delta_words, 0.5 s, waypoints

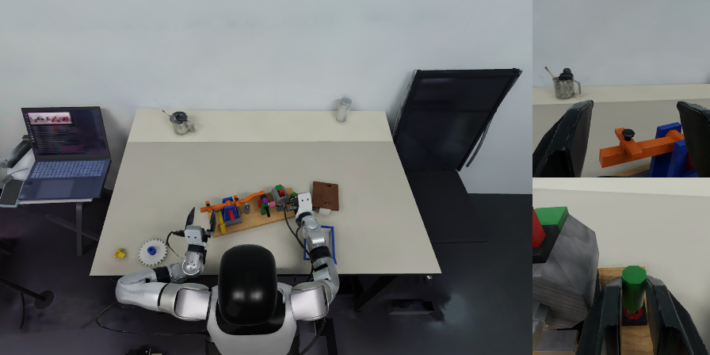R 130 1007 618, -26 28 92, 96 4 26, 14. L -180 885 481, 11 -19 98, 99 2 -11, 57. Camera 1068, 2 82 57, 100 -2 0

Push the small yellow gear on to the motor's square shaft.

R left 4 down 1 tipright 1 close 14 L left 68 down 32 near 14 tipnear 18 ccw 25 tipright 19 open 1
